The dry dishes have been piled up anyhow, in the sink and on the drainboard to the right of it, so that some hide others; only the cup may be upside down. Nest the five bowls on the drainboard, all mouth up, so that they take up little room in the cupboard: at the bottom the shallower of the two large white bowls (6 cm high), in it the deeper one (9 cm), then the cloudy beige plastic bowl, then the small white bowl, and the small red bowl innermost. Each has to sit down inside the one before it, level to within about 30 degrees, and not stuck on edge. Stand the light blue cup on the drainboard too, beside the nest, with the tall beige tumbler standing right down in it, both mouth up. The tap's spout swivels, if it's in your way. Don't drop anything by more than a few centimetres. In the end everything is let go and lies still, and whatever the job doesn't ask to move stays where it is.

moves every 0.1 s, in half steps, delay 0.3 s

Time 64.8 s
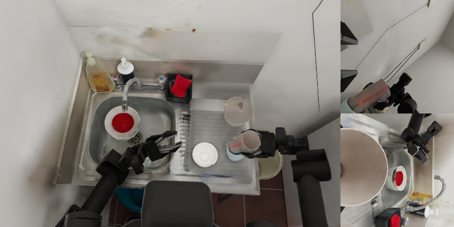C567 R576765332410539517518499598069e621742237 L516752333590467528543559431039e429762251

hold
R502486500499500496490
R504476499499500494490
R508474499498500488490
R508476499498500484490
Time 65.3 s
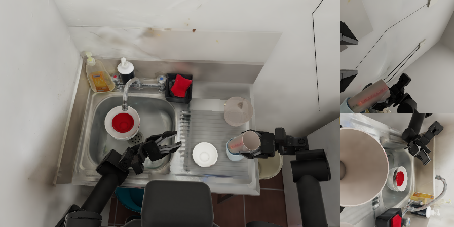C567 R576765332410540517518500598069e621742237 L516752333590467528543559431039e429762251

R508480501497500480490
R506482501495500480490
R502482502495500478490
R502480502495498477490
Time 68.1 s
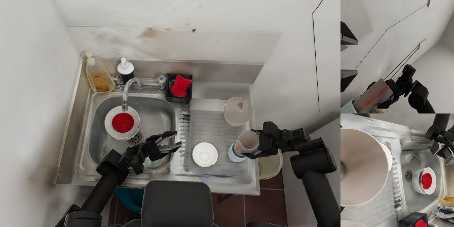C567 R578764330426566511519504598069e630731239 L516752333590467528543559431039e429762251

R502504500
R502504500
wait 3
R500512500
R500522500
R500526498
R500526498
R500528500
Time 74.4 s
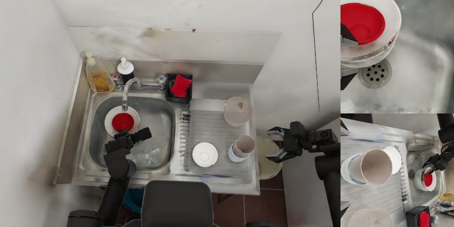C567 R597757328425565512519504598090e634724236 L459809353502588547538543418028e445765245

hold
hold
hold
hold
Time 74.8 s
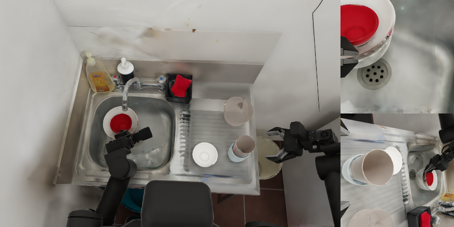C567 R597758328425566511519504598090e635723236 L460809354501588548537544418005e442765246

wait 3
L502486500498504500496
L504470499498506500496
L505448503502508500496
L505430509504510501496e447488526
L504440512506510501496e445486528
L500452512506508503496
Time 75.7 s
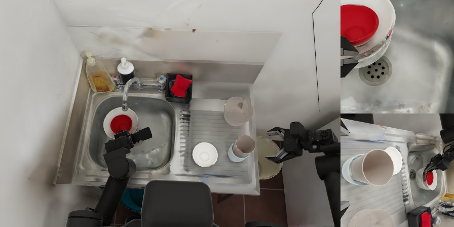C567 R597758327426566511519504598090e635723236 L460807352503589545535541416005e440765247

L501472508
L501482510
L501488508
L499488506
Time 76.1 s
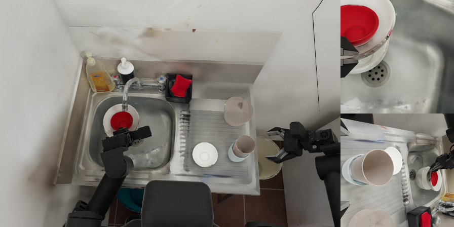C567 R597758327426566511519504598090e635723236 L461799353505589545531541414005e433763250

L499490506
L499492506
L501494504
L500496502
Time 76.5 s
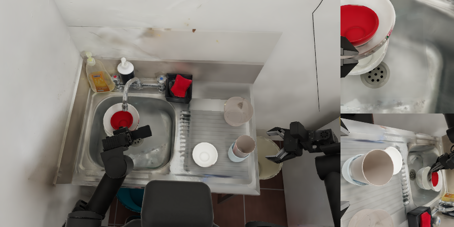C567 R597758327426566511519504598090e635723236 L461798353505589546531542415005e433763251

hold
hold
hold
L518488499500512500496
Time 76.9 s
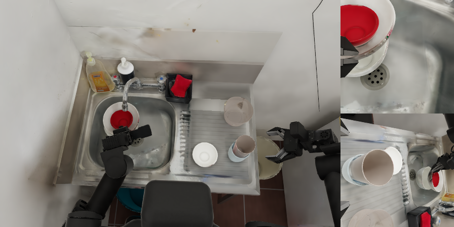C567 R597758327426566511519504598090e635723236 L461797353505588547531543415005e433763251

L538476497500524502496
L567462489500534502496
L590454481500540502496
L608452475500538502496
L613452472500534502496e512496541
L623458473500532500496e523496547
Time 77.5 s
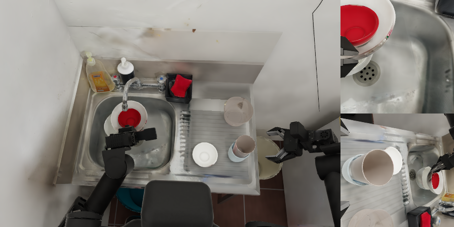C567 R597758327426566511519504598090e635723236 L470792352512589545514543411005e432762253

L624460477500532502496
L630470488500534502496
L633480498500534500496
L631490510500534500496e547478576
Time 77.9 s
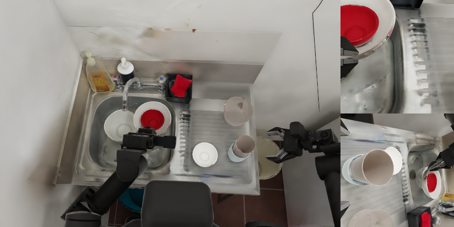C567 R597758327426566511519504598090e635723236 L493783346521589540492542410005e435761261

L628494519500536502496e544468585
L605496526503530504496
L588498526502524502496
L557502518500516502496e519470552
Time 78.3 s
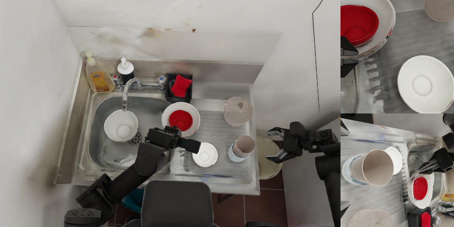C567 R597758327426566511519504598090e635723236 L519781345530590533470541414005e445759272

L536500511500510502496e502470546
L512498511
L503500506
hold
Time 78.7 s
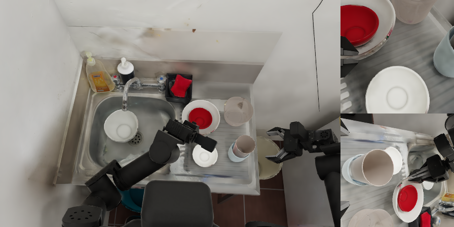C567 R597758327426566511519504598090e635723236 L535781349534590528457542420005e452754283

hold
hold
hold
hold
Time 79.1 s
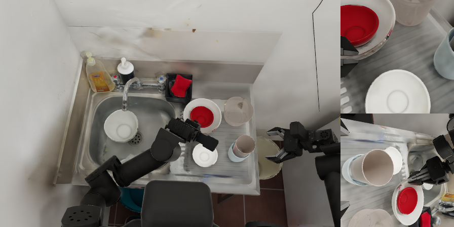C567 R597758327426566511519504598090e635723236 L536780350534590528456542421005e451752286

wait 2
L500518500502500502496
L500536500505500503496
L497544496
L497540494e487496506
L495522497498500502514e488492512
L494506501501502504510
L496500503500500502507
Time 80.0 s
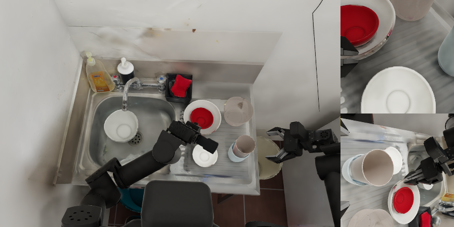C567 R597758327426566511519504598090e635723236 L537786350533589530455543421005e451753285

L496506499
L495506497
L495506497
L498506498
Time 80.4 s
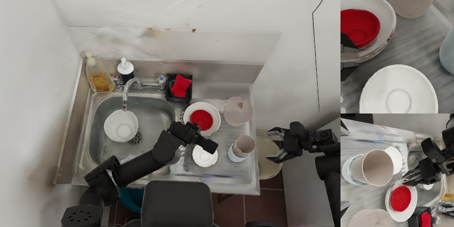C567 R597758327426566511519504598090e635723236 L536787350532590530455543422014e450752286

L498504498
hold
hold
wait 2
R485492508501496494492 L495484495
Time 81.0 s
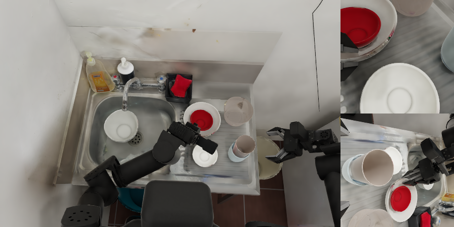C567 R597758327426566511519504598090e635722236 L536788350532590530455542422014e450752286

R470484516502494488492 L488466489
R444468532507488475476 L464462489499488496500
R423458543507484467480 L438466492497476494500
R397462555510476458465 L413500496495462493505e450508477
R382472565511474452475 L399528502493450491505e451514464
R372508568512474454472 L391544503491446491506
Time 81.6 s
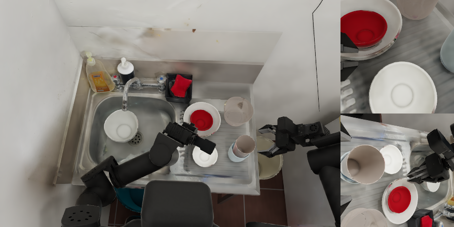C567 R589755331434574508514502599073e635719243 L531782348531590531460542419014e446753285

R370538569514472456483 L393544501491446491500
R386570552509476464485 L391544501491446491506
R405590545506482469492 L393544503493444491505
R426586535504486473492e437508569 L391542503493444491506
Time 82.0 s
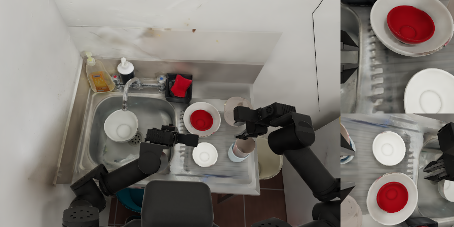C567 R569757343461592505498494600037e628721266 L510787349524590537493539408020e438756278

R437572527503486477495e444500558 L393542501490446489500
R465544523504492483495 L391542503490446489506
R474526514503494490500 L394542505491446491500
R489510510 L413536502493454493500e527518462
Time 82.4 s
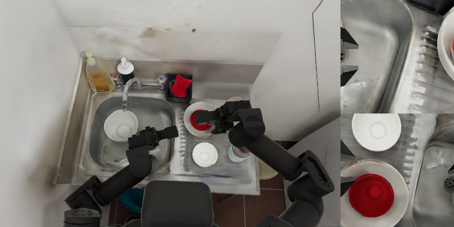C567 R551774351481598506484491598024e614725283 L489795350515590540532534412026e435759268

R495502505 L432528501495464493500e532516467
R501498504 L457524496493476493500
R501496504e505484507 L469514498495484497500
R501496504e505484507 L488506502500492498500
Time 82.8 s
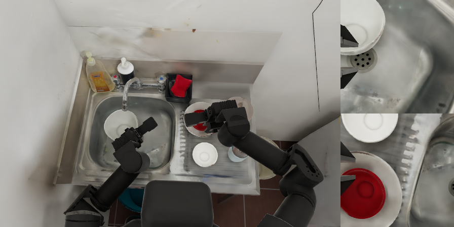C567 R547779353487599506480491598020e609725288 L469802351507592540562527426031e436761262

R503496504 L496502501e511504494
hold
hold
hold
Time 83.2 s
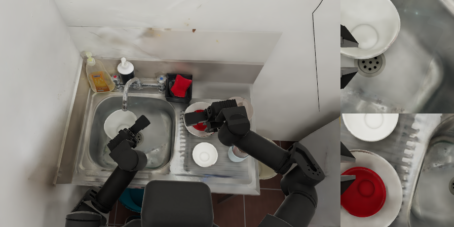C567 R547778354487599507480491598020e610724289 L464804351505592539569525432031e439763260

hold
hold
hold
hold
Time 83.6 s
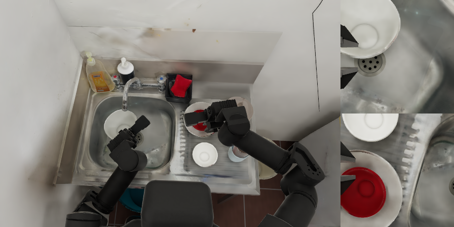C567 R547779354487599507480491598020e610724289 L464804351505592538570524433031e439763259

hold
R498516500
R496534501
R492556499
R490566499
R492554497
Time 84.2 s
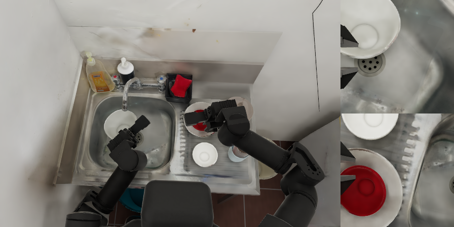C567 R547780355487599508480490598020e609724289 L464804351505592538570524433031e439763259

R495538497
R498520498500500498481
R500510498500500498481
R498504498498500500490
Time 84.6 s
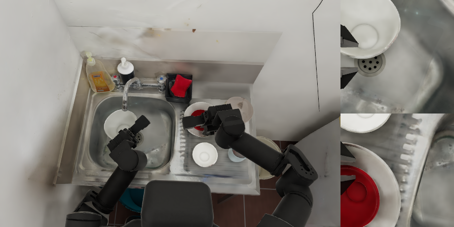C567 R545790355487599507480490598020e607728288 L464804351505592538570524433031e439763259

R497504496498500500490
R499504496498500500490
R499506494
R499504496
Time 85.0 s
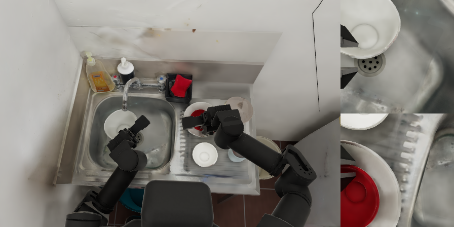C567 R545791356488599508481490598012e606728288 L464804351505592538570524433031e439763259

R499504496
R499504496
R499504496
R499504496
R499504496
R499504496
R499504496
R499504496
R499504496
R499504496
R499504496
R499484496500498500490
R499466496502496502490
R500428500508492503490
R501398506510488503492
R487394480519480505494
R475402449527472508494
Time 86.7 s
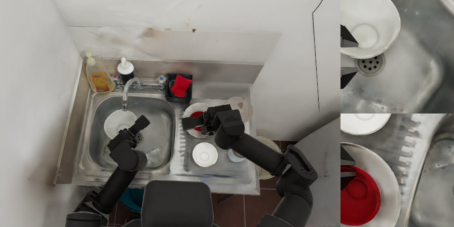C567 R545788354487599507478490597009e608727288 L464804351505592538570524433031e439763259

R461452407532466510494
R454494385532462512494
R449518366528460510494
R451518367527462508494
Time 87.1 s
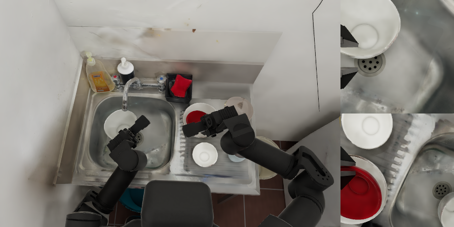C567 R541770346481596518464475590008e616723284 L464804351505592538570524433031e439763259

R449524366525462509494e530522423
R451530367526464511494e523524422
R463552396517472508494
R478566426509480505494
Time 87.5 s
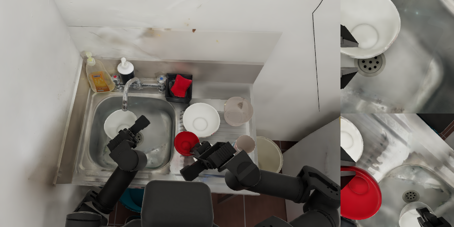C567 R530771322467589533444454568008e625725270 L464804351505592538570524433031e439763259

R492554469506490501494
R502542488
R503518504
R501504504
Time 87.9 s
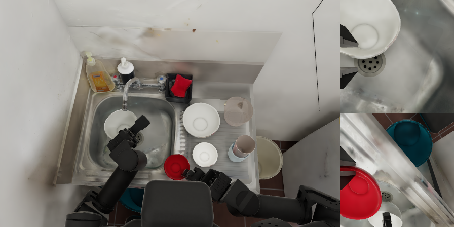C567 R523781304456582536435443551008e628728259 L464804351505592538570524433031e439763259

R499494506
R499494504
R499494504
R499496504
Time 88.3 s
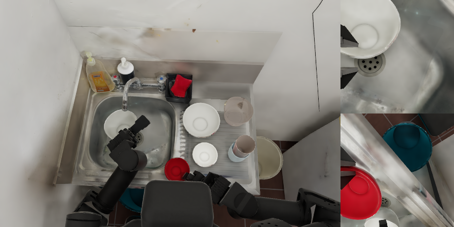C567 R523786303456582536435443550008e628729258 L464804351505592538570524433031e439763259

R499496504
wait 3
R500502502495500497494
R500506502493500493494
R501510504488500486494
R501516504483500480494
R497516506486500484494
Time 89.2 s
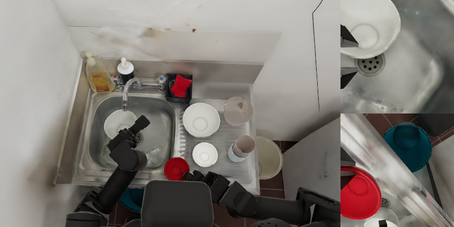C567 R523785303458584535434445551008e627730259 L464804351505592538570524433031e439763259

R497520506488500486494
R499522504493500491494
R498520502
R502514500500500500514
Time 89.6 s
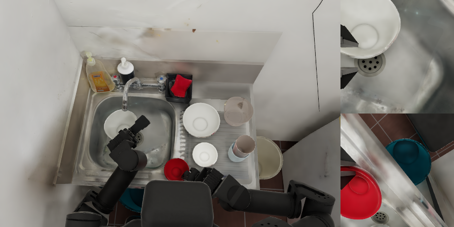C567 R524789303468591525428459556008e622733264 L464804351505592538570524433031e439763259

R502506498498500500509
R501504496498500500506
R502504498
R502504498
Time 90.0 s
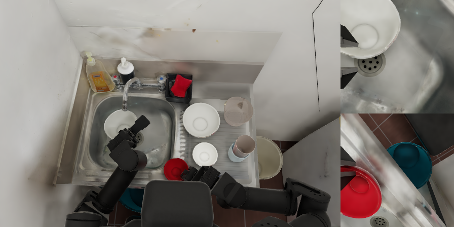C567 R523791304470592524427462557012e620734266 L464804351505592538570524433031e439763259

R502504498
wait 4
R505484495 L499516506498500500500
R511466492 L499532510496500499500
R519442509498502500500 L500546516
R528426528498504500500 L499552522
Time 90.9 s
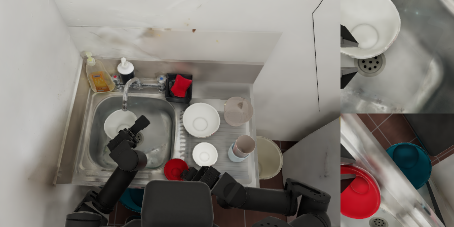C567 R523791303470593523427462557016e621734266 L464805351505592538570524432031e440763259

R534422572498508500505 L502544516
R536430602494512499505 L501532510
R552440624494516499507 L501516506500500498469e491498507
R562448623492516499505e503474522 L498504502500500500469e481496509
